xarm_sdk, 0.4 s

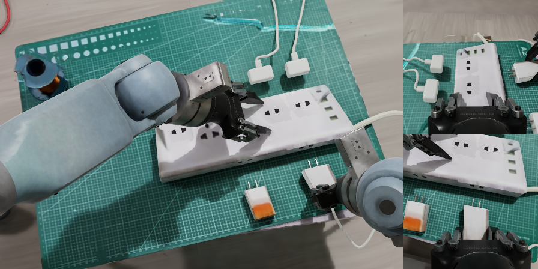R 322 -188 20, 26 6 -97, 22 -98 0, 42. L 459 -110 48, 1 -65 -76, -100 -2 0, 50. Camera 137 65 1088, 29 -6 -96, -20 -98 0
right.set_servo_cartesian([321.8, -187.8, 20.2, -180.0, -15.2, 12.6])
right.set_gripper_position(347)
left.set_servo_cartesian([458.6, -109.7, 48.0, 179.9, -40.2, -88.5])
left.set_gripper_position(412)

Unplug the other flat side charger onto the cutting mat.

right.set_servo_cartesian([318.3, -190.9, 17.4, -180.1, -15.2, 12.6])
right.set_gripper_position(174)
left.set_servo_cartesian([457.5, -109.2, 48.8, 179.9, -38.7, -87.8])
left.set_gripper_position(411)
